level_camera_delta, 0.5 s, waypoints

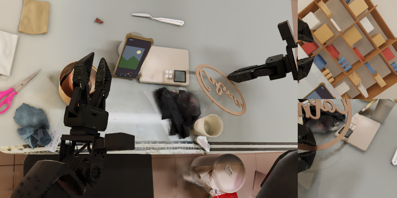R 565 787 230, -59 80 -9, 67 55 50, 11. L 98 645 202, 13 4 99, 79 60 -12, 32. Camera 866, 33 93 17, 94 -33 0

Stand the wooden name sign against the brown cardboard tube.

R373465454468488519489 L602480397555522531499
